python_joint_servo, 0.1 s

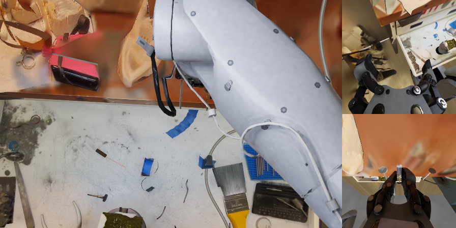R joints 32 -64 -26 -75 30 42 77, 498 -157 324, 5 0 -100, 3 -100 0, 11. L joints 122 -64 -163 -130 -2 -40 -81, 252 442 358, 74 -31 -60, -38 -92 0, 121. Camera 305 -179 998, 20 11 -97, 9 -99 -9
right.servo_j([0.566, -1.118, -0.457, -1.305, 0.521, 0.724, 1.344])
right.gripper.move(0.011)
left.servo_j([2.130, -1.125, -2.848, -2.272, -0.039, -0.691, -1.411])
left.gripper.move(0.121)

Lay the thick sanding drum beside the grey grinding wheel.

right.servo_j([0.557, -1.120, -0.459, -1.308, 0.519, 0.725, 1.331])
right.gripper.move(0.000)
